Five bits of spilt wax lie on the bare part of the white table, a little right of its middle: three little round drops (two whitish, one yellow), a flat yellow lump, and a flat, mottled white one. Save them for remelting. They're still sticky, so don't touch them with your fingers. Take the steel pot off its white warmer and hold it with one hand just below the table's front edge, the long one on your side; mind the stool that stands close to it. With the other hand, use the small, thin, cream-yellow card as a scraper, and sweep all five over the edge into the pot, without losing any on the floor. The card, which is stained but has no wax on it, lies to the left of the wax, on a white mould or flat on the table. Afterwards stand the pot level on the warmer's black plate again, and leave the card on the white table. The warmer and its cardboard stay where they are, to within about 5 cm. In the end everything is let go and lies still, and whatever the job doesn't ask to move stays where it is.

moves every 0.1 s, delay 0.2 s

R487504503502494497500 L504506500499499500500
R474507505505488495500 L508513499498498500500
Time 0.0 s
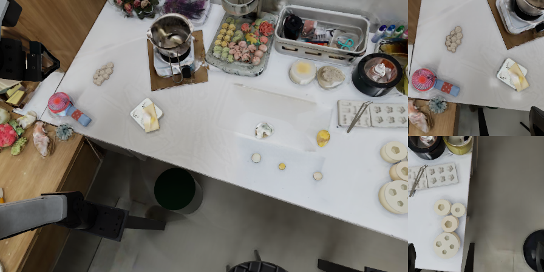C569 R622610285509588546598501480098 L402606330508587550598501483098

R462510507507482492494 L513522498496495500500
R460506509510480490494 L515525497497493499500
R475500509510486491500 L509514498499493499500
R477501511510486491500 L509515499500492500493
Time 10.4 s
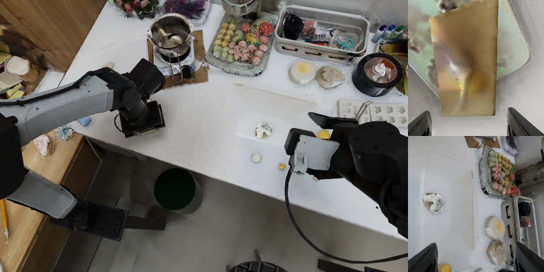C569 R536634300459559570524433571062 L440679320498600502596502527062

L502507503
L502510503
L501511502
L500513501
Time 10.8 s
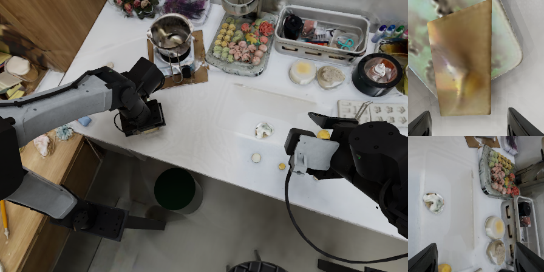C569 R536634300459559570524433571062 L441679321499600503596500527062

L499511500
L499511500
L499510499
L498510499
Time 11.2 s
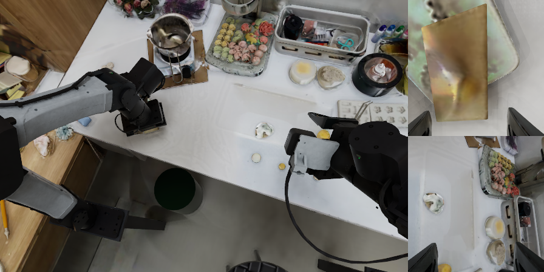C569 R536634300459559570524433571062 L441679321500600505596499527062

L498510499
L498510498
L498508499
L499505500
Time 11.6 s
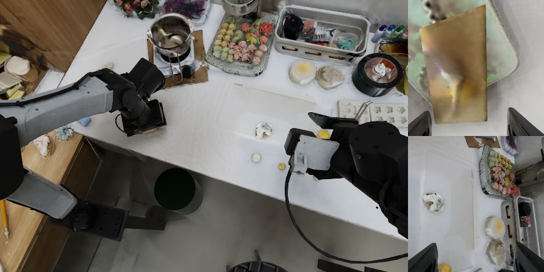C569 R536634300459559570524433571062 L441680321500600505596498527062

hold
hold
hold
hold
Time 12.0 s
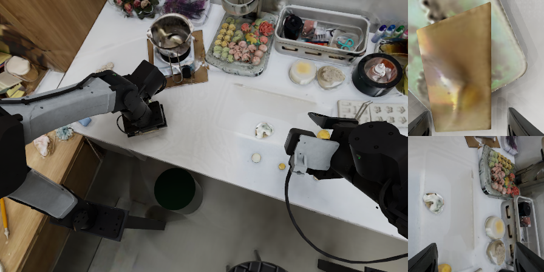C569 R536634300459559570524433571062 L441682321499600504596500527062

hold
L498500496499499500492
L496500494499499500492
L497499494499499500479
L499497497500499499483
L501495500501499498491
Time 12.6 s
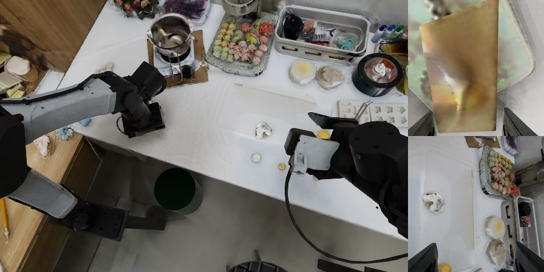C569 R536634300459559570524433571062 L440683320498600503596501526050

L501495500
L501495500
L501495500
L501495500501499499506
L501495501
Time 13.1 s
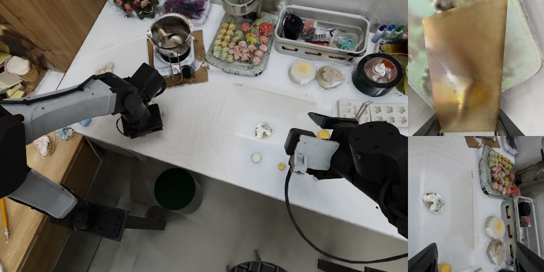C569 R536634300459559570524433571062 L440683320498600503596501526042

L499488494
L497481486
L497474478
L496472472
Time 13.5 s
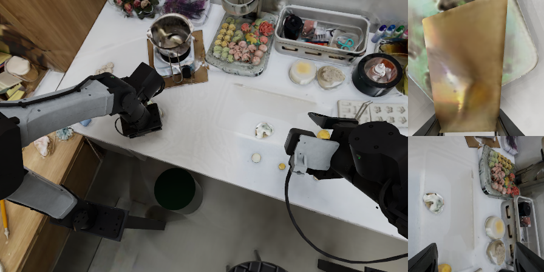C569 R536634300459559570524433571062 L440681319499600504596500527042

L501478470497506499500
L503485470495511496500
L509491472494517494500
L514494473494522492500
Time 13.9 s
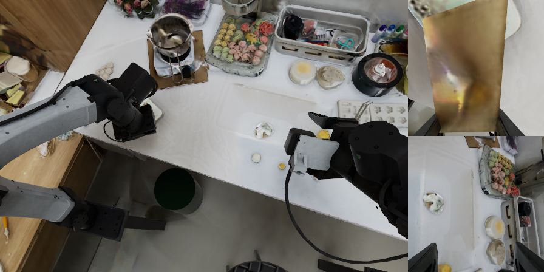C569 R536634300459559570524433571062 L440671314502600507597496525042

L519495474495525490500
L521495474496527489500
L522494476496527488500
L524494478496528487500
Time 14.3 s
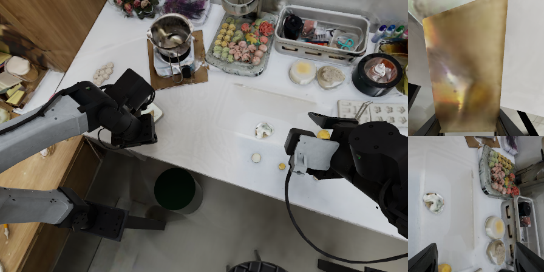C569 R536634300459559570524433571062 L443669308510599503599490510042

L525494482496528487500
L526495484497528487500
R489503501502494497500 L528494488497528486500
R477506502504488494500 L531494491497528485500
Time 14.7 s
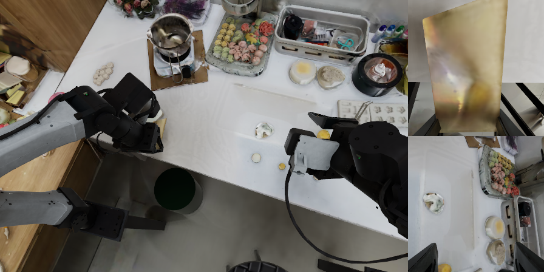C569 R536634300459559570524433571062 L449667301521598496596478484042

R465508504506482492495 L533493496498529485500
R457505504509478493495 L535493500498529484500
R453497507512477494494 L537493503498529484500
R450491508514476495500 L537493505498529484500
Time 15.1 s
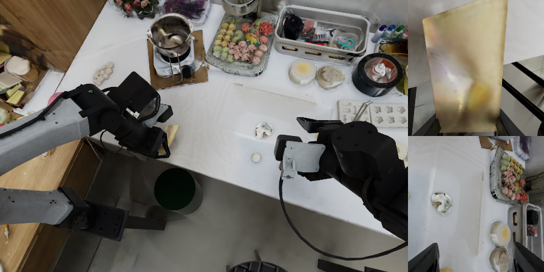C569 R531640300458563565511432573059 L455666299530594486587467462042

R449489509514475495495 L537494508498529484500
R450490508514475495500 L535494509498528483500
R463489506511481498500 L526495505497522487500
R466490504510483498500 L522496503497519488500
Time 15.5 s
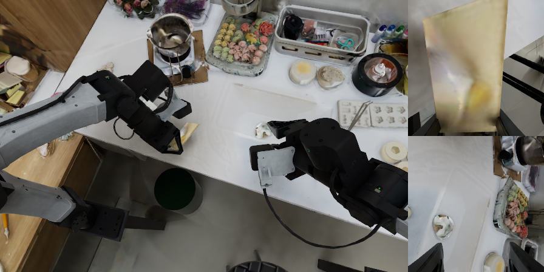C569 R518644301449563559489427568053 L464665302537590476569457442042

R469490504509484498500 L520496503497518490500
R467490504509484498500 L520496505497517490500
R473491503507487499500 L517498504497513492500
R477491501506488499494 L514498501496512492500
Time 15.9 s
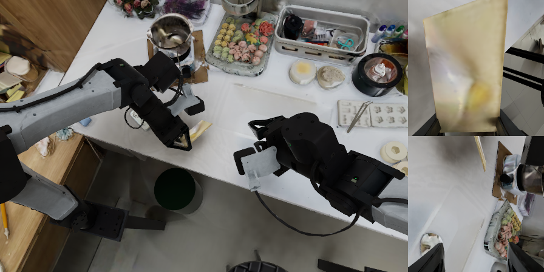C569 R510645303444562555476424561052 L470664304539587470555451432042

R479491501506490500494 L512498501496510493500
R480491502505491500500 L513498502496509493500
R481492501505491500500 L512499502496508494500
R481492501504492500500 L511499502496508494500
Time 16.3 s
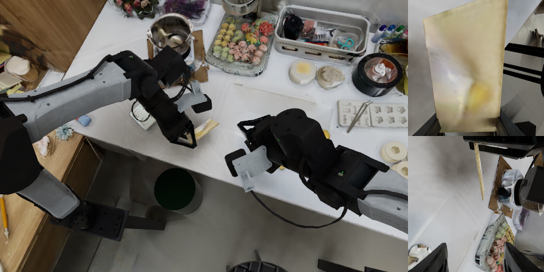C569 R505646303440562552467423554046 L474664305540584464543448426042

R482492501504492500500 L511499502496508495500
R482493500504492500500 L511499502496508495500
R486494500503494501500 L509500500496506496500
R489494499502495501500 L507500499496504496500
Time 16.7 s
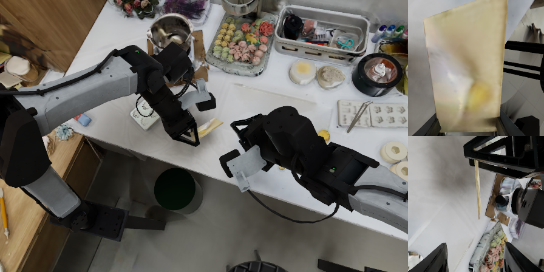C569 R501646304439561550462422550046 L476663307540583461536446424042

R491492500502496502500 L505501498496502497500
R491491500502497502500 L505500498496502497500
R492491500502498502500 L505501499497501497500
R492491501502498502500 L505501499497501497500
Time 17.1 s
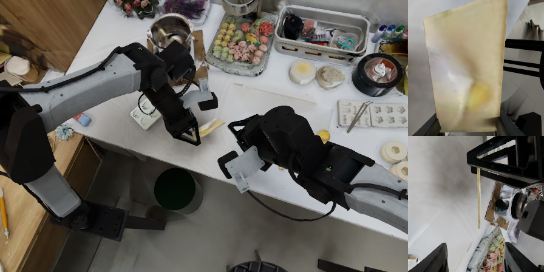C569 R500647304438562548460422548046 L476663307540582459533446423042

R493492500502498502500 L505501500497501498500
R495495500 L504500501
R497498500 L502499501
hold
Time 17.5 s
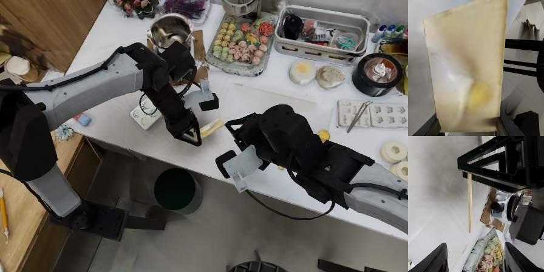C569 R498645304436560548461421547046 L477663306541580457531443424042

hold
hold
hold
R494507504500501499494
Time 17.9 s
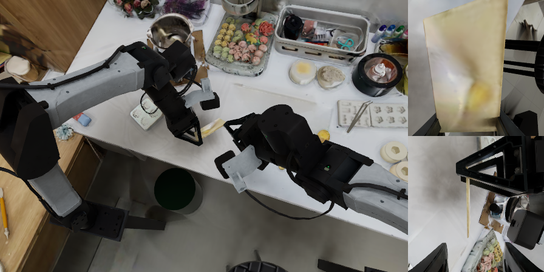C569 R498645304436560548461421546046 L478663307542580456530442424042

R488516508501501499494
R484523511501502498493
R486524513501503498500
R491514512501503499500
R492506512502503500500
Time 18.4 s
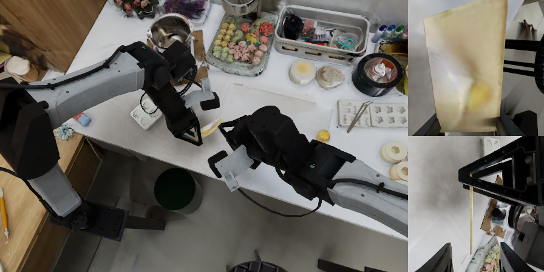C569 R493651305436561547459421546038 L478663306541580456531442424042

R493503511502503501500
R493505511502503500500
R497507507
R498507506
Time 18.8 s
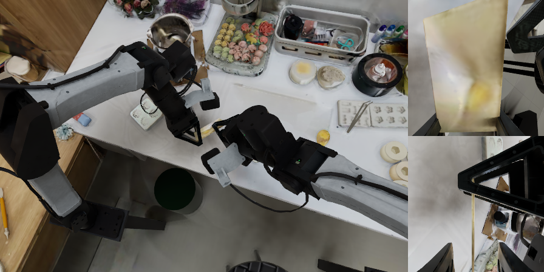C569 R490653308437560548459421546037 L478663306541580456531442424042

R498505506
R497505507
R497506507
R497507507
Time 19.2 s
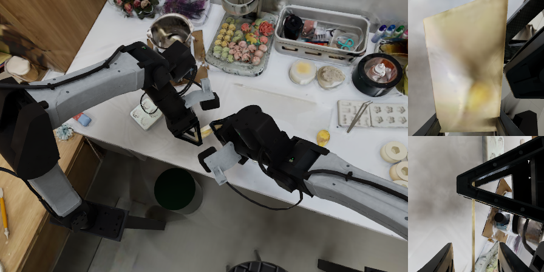C569 R488656309437560549459421545037 L478663306541580456531442424042

R499506506
R500504504
R502502503
R502501502
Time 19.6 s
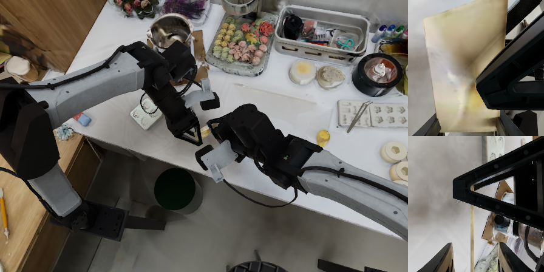C569 R487657311437560549459421545037 L478663307541580456531442424042

R502501502
R502502502
R502502502
R502502502
R501501501
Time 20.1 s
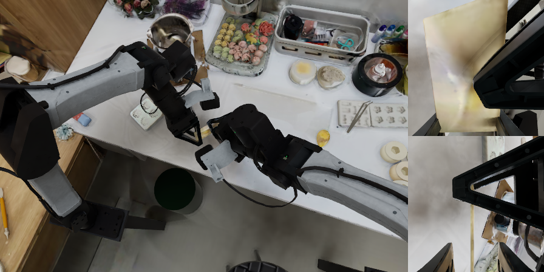C569 R487657311437560550459421545037 L478663307541580456531442424042

hold
hold
hold
R502500499499500501485
